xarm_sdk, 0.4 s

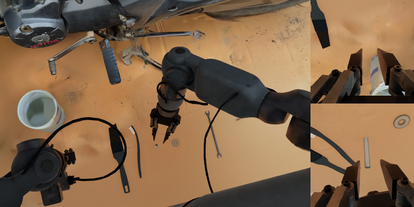R 268 21 68, -50 30 -81, -50 -87 -1, 30. L 270 299 173, 17 0 -99, 0 100 0, 21. Camera 122 70 1226, 22 -5 -97, -24 -97 0
right.set_servo_cartesian([267.9, 20.9, 68.1, -179.5, 35.8, -29.6])
right.set_gripper_position(248)
left.set_servo_cartesian([270.3, 298.9, 172.8, -179.8, 9.7, 180.0])
left.set_gripper_position(179)

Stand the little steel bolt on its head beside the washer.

right.set_servo_cartesian([283.6, -70.0, 88.8, -179.3, 20.7, -38.0])
right.set_gripper_position(253)
left.set_servo_cartesian([270.2, 298.9, 172.7, -179.7, 9.7, 180.0])
